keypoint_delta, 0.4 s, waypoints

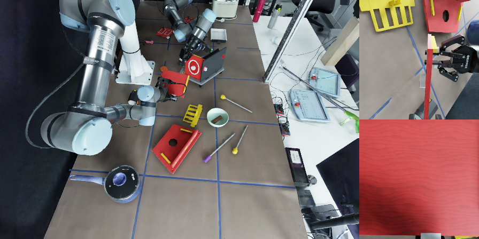R -33 901 790, 40 73 55, 88 -14 -46, 25. L 14 764 945, -52 72 -46, -40 -68 -61, 28. Camera 1024, 1 82 57, 100 -1 0

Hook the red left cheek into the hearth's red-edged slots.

R511501507520492493479494523 L500500500503503503499497497
